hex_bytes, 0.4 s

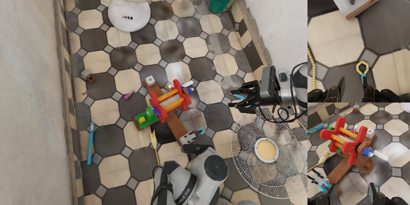R 379 721 248, -65 74 13, 36 15 92, 60. L 229 888 -40, 4 100 -7, 100 -5 -4, 34. Camera 1003, 8 95 30, 100 -8 0

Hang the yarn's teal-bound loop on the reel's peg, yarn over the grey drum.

7927F382C7497BE6395236249099A58727B46749E0
